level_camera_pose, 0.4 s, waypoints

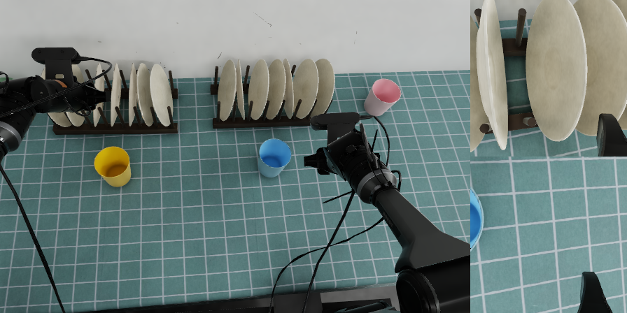R 289 756 351, 25 90 35, 97 -25 -3, 40. L -241 724 470, 24 80 56, 97 -22 -10, 17. Camera 910, 8 90 42, 100 -9 0
R572689338525590535597475497040 L440681367524580556597478490017

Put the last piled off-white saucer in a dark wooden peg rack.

L434681353525581553597478488039
